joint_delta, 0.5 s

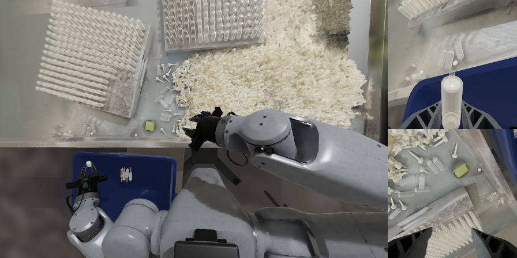R joints -130 42 147 -130 -28 -33 9, 287 54 282, 10 70 -71, -74 53 42, 36. L joints 165 -92 -162 -135 -11 15 -32, 95 546 124, 65 47 -59, 4 -80 -60, 17. Camera 293 1 713, -5 8 -100, -1 -100 -7

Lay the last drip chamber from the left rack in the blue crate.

R500500500500500500500501 L446532770648769757480483
